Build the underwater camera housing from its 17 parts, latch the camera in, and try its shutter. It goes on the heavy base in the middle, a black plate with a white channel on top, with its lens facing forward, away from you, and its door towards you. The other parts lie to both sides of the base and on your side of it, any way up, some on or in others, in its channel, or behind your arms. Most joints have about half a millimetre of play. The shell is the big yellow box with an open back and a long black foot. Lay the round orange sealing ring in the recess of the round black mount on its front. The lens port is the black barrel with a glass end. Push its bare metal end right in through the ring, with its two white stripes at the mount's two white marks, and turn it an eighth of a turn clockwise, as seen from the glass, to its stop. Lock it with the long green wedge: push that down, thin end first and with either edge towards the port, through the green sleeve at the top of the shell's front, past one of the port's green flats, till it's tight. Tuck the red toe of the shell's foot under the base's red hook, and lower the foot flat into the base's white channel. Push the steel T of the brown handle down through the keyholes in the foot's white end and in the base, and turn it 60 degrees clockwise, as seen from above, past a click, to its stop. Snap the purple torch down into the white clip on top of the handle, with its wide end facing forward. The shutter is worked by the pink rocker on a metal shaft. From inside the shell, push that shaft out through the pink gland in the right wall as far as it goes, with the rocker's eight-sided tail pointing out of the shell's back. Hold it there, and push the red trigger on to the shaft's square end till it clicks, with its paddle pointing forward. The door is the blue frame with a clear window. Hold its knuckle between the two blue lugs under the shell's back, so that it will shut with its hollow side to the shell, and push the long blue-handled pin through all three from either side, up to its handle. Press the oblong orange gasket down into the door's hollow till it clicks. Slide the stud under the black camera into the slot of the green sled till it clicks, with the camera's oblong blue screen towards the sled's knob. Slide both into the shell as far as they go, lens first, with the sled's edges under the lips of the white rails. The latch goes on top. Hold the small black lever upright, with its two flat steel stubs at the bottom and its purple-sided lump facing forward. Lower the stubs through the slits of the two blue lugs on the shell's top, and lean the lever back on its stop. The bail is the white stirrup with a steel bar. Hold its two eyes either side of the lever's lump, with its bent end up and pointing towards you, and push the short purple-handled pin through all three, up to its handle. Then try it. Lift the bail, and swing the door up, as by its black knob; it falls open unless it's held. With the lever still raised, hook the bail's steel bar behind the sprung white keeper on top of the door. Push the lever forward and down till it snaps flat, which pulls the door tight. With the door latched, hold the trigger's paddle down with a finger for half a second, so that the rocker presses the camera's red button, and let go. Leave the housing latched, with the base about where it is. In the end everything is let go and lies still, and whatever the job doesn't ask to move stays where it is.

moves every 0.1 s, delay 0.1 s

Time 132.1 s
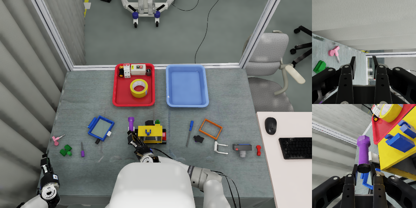C560 R470784370451525584549587503028e555753300 L370783339458525587499596472031e372724249

R501512498
R501511497
R500508498
R499506498
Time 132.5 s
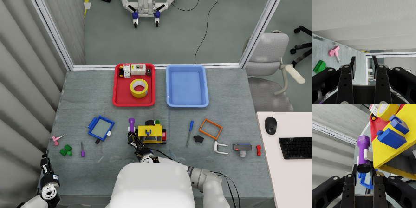C560 R471787369452526584549587502028e555754300 L370783339458525587499596472031e372724249

R499504499
R499504499
R499504499
R500504498
